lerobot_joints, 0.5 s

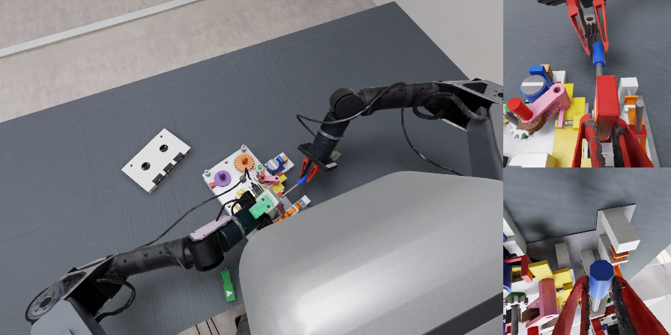R joints 25 132 -66 15 -68 139, 327 -165 103, -34 44 -83, -94 -24 26, 14. L joints -7 145 -41 69 48 -35, 295 -42 141, 25 -83 -50, -97 -24 -8, 11. Camera 169 76 773, 34 -15 -93, -40 -91 0
{"right_j1.pos": 24.7, "right_j2.pos": 132.0, "right_j3.pos": -66.2, "right_j4.pos": 15.2, "right_j5.pos": -68.1, "right_j6.pos": 139.3, "right_grip.pos": 15, "left_j1.pos": -7.1, "left_j2.pos": 145.1, "left_j3.pos": -40.6, "left_j4.pos": 69.4, "left_j5.pos": 47.6, "left_j6.pos": -35.3, "left_grip.pos": 11}

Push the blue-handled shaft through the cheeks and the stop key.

{"right_j1.pos": 24.6, "right_j2.pos": 132.7, "right_j3.pos": -65.9, "right_j4.pos": 14.9, "right_j5.pos": -67.9, "right_j6.pos": 140.2, "right_grip.pos": 12, "left_j1.pos": -7.1, "left_j2.pos": 145.1, "left_j3.pos": -40.6, "left_j4.pos": 69.4, "left_j5.pos": 47.6, "left_j6.pos": -35.3, "left_grip.pos": 0}
